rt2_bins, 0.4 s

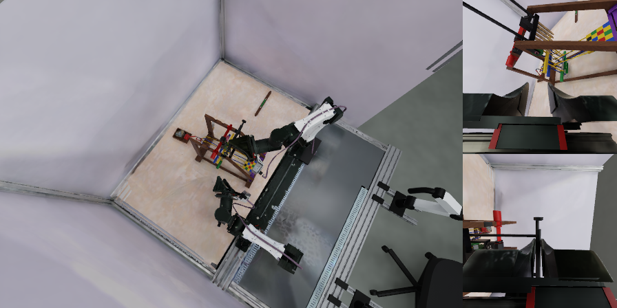R 281 45 430, 72 70 -2, 1 2 100, 11. L 255 169 239, 44 -89 -7, -50 -19 -84, 42. Camera 128 300 1298, 15 -24 -96, -84 -54 1

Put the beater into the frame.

0 129 127 120 128 128 128 255 128 128 128 128 128 128 135
